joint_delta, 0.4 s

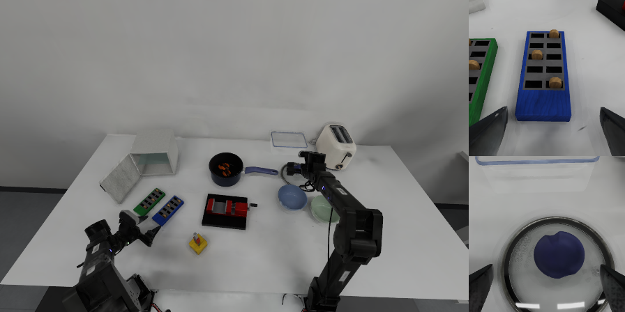R joints -2 103 78 -13 0 0, 520 -320 111, 75 -2 -66, -3 -100 0, 87. L joints 45 64 23 -25 56 62, 244 328 52, 72 -44 -53, -52 -86 0, 75. Camera -80 8 824, 68 -1 -73, 3 -100 3

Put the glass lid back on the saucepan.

R488507485521500501501 L516538493551537505501
